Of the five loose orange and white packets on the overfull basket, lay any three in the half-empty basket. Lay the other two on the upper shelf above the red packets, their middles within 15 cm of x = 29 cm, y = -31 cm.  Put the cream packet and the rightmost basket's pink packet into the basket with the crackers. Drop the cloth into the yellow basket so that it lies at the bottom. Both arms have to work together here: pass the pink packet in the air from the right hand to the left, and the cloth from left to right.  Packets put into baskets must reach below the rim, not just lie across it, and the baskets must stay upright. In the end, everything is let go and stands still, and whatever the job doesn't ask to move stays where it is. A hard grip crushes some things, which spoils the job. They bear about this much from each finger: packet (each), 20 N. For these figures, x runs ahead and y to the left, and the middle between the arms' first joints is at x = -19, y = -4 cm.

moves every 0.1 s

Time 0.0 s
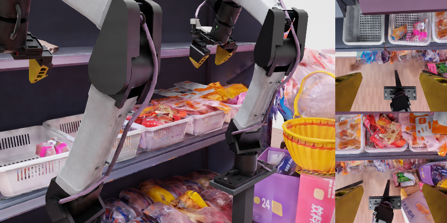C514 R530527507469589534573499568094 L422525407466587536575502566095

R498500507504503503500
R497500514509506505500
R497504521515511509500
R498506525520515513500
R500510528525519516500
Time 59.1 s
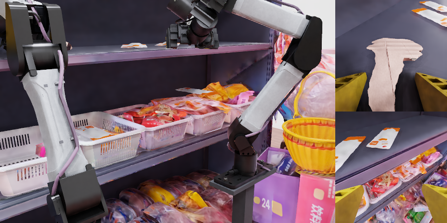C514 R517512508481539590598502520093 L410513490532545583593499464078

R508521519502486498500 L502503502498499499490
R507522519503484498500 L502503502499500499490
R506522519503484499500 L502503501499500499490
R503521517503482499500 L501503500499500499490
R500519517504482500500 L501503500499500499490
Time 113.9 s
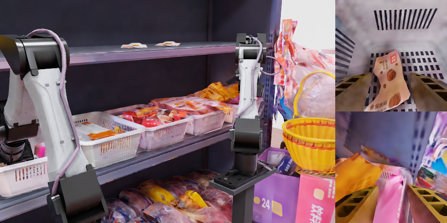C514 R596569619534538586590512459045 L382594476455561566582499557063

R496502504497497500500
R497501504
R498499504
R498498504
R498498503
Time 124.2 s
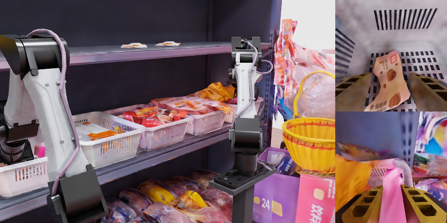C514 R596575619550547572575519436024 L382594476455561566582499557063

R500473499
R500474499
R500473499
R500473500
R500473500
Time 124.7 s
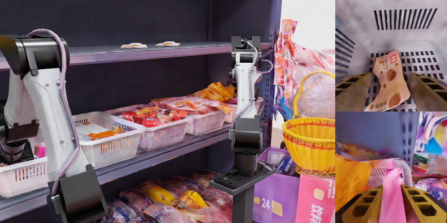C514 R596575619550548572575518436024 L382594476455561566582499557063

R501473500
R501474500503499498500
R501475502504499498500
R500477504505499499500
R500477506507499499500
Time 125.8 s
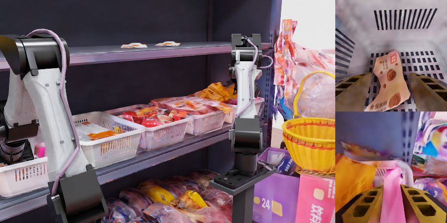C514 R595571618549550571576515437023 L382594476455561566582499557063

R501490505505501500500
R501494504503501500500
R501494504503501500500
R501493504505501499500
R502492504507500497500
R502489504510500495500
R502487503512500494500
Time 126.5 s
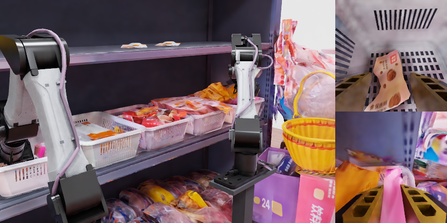C514 R596568620550544575576518438023 L382594476455561566582499557063

R501488500510501493500
R502490497508501493500
R501492496507501492500
R500493495506500492500
R499499495503500494500
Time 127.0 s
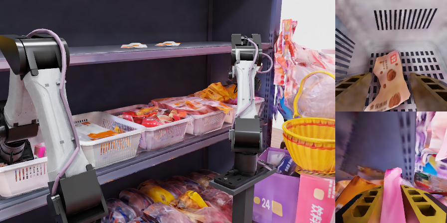C514 R598561621554527580577521440023 L382594476455561566582499557063

R498505495500500497500
R497510495497499498500
R497513494495499499507
R496515494494499500500
R500500500500500500500
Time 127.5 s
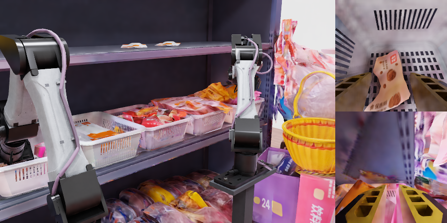C514 R598559621555523580578521441019 L382594476455561566582499557063

R500500500500500500507
hold
hold
R500500500500500500507
hold
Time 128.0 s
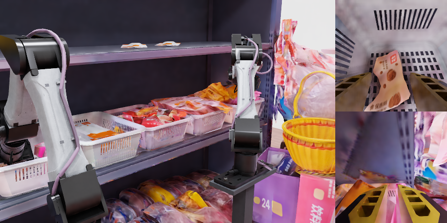C514 R598559621555523580578521441015 L382594476455561566582499557063

hold
R500501500500500500507
hold
hold
R500500500500500500507
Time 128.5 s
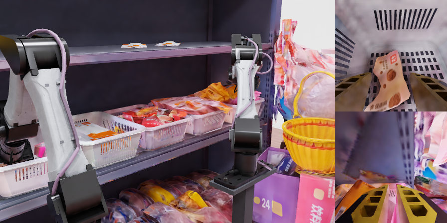C514 R598559621555523580578521441011 L382594476455561566582499557063

hold
hold
R500500500500500500507
hold
hold
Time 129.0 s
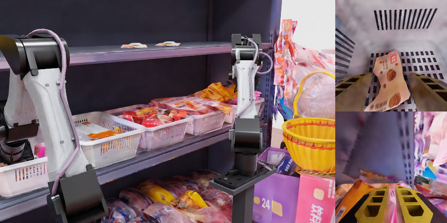C514 R598559621555523580578521441007 L382594476455561566582499557063

hold
hold
R497498496503501499540
R495497492505503498540
R489503485504504499524
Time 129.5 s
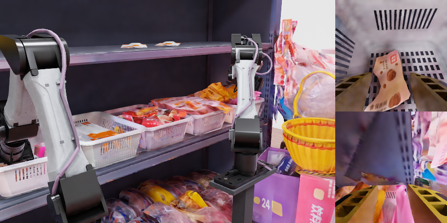C514 R597557620557518580577523440047 L382594476455561566582499557063

R484512481501504500500
R479520478497503503500
R478525476495503506500
R480524478494502506500
R483522481494501505500
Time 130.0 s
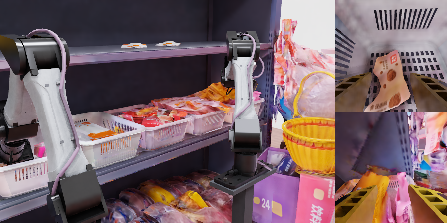C514 R589558612558518580576525439049 L382594476455561566582499557063

R490520487494501504500
R496521491494501503500
R500521494494501503500
R500522495494501502500
R500522495493501502500
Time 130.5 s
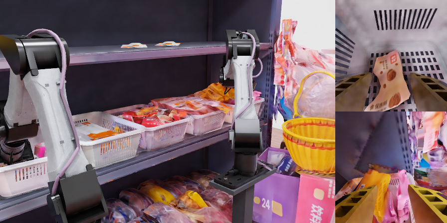C514 R587557611558519579575527439049 L382594476455561566582499557063

R500522495493501502500
R500521496494501502500
R500517497495500501500
R499513498496500500500
R499509500
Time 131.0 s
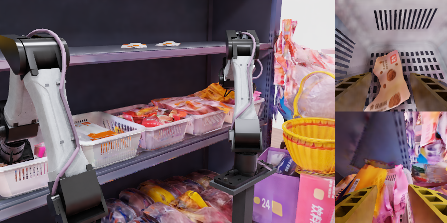C514 R587561609558523578574525438049 L382594476455561566582499557063

R500506501
R500505501
R500504501
R500504501
R500503501
R500503501
R500503501
R500503501
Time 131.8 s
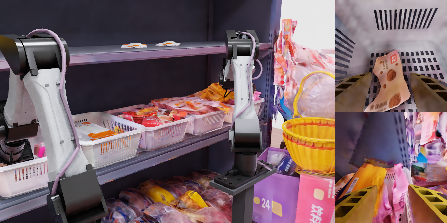C514 R587562609558524578574524437049 L382594476455561566582499557063

R500502501
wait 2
R500498501
R500498501
R500498501
R500498501
R503501505499498500500
R506503509497496501500
R514505516496494501500
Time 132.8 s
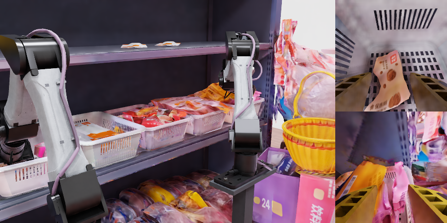C514 R587564611557525578575523438049 L382594476455561566582499557063

R520505520495493501500
R525508519493494502500
R524512517491494503500
R518514515490495504500
R513515514490495505500
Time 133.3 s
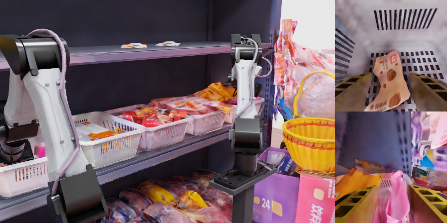C514 R596566618554530579577521440049 L382594476455561566582499557063

R511511513492496505500
R510507511494497505500
R508505506496498504500
R505504502497499503500
R502504500498499502500
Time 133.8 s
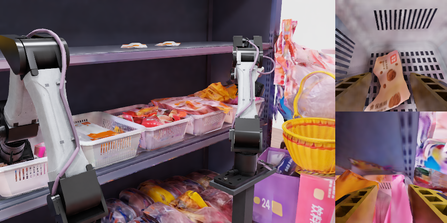C514 R599567622551535578578520440049 L382594476455561566582499557063

R502503501
R502501501
R502501501
R502500501
R502500500
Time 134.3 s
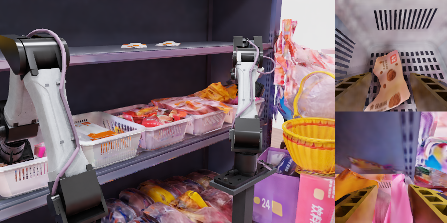C514 R599568622550537578578520441049 L382594476455561566582499557063

hold
hold
hold
hold
R500503499498500502500
R500506499497500502500
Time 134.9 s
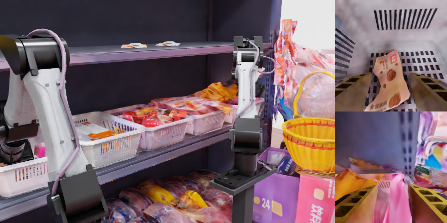C514 R599568622549538578578520441049 L382594476455561566582499557063

R500508499495500503500
R500509499495500503500
R500511498495500503500
R501512498494500504500
R501513498494500503500
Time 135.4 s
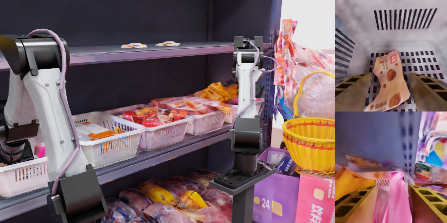C514 R599569622548543577577521440049 L382594476455561566582499557063

R501516498492500504500
R500519497491500504500
R500518496492500504500
R500520496492500504500
R500521496491500504500
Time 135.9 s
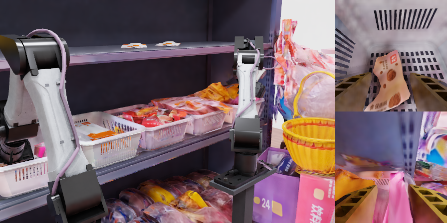C514 R600570623547547575576521439049 L382594476455561566582499557063

R500520497492500503495
R500520497493500502495
R499521496494500502500
R500522496494500501500
R499522496494500501500
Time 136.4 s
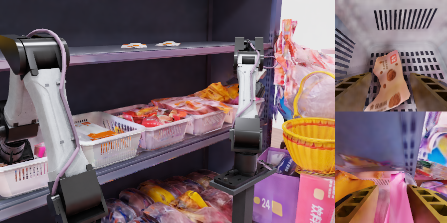C514 R600571623546549574576522439045 L382594476455561566582499557063

R500523495494500501500
R500524495493500501500
R499526495493500501500
R499526495493500501500
R500500500500500500500
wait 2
R499502500
R499502500
R499496500503499497500
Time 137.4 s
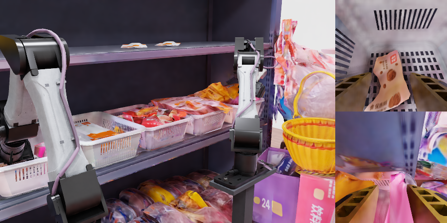C514 R600571624546549574576523439045 L382594476455561566582499557063

R499491500506499495500
R497491496507498493500
R494490491507497491500
R492494486503497492500
R491499483499497494500
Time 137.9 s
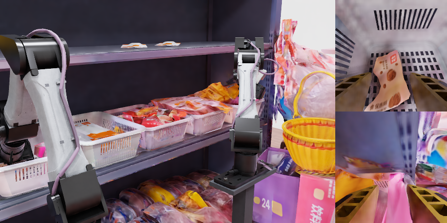C514 R600571622547540579577524442045 L382594476455561566582499557063

R493499487497498496500
R493498490497498497500
R494497493497498497500
R494497493497498497500
R494497493497499497500
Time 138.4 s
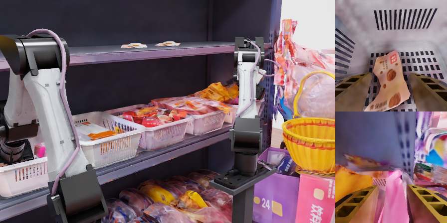C514 R600571621547539579578523442045 L382594476455561566582499557063

R494497493497499498500
R494497494497499498500
R495497497
R498490500
R501486501503501499500
